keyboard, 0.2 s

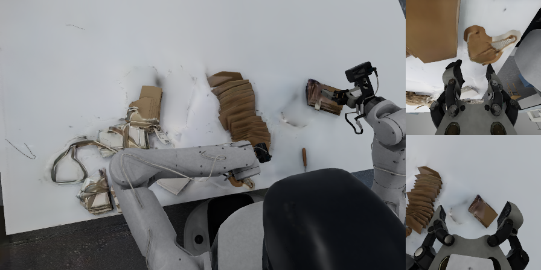R 454 855 344, -34 57 75, 91 -1 42, 121. L 120 1023 71, 1 100 -1, 31 -1 -95, 51. Camera 1072, 0 98 19, 100 0 0

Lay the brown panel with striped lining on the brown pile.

L> d5 f4 w1 x1
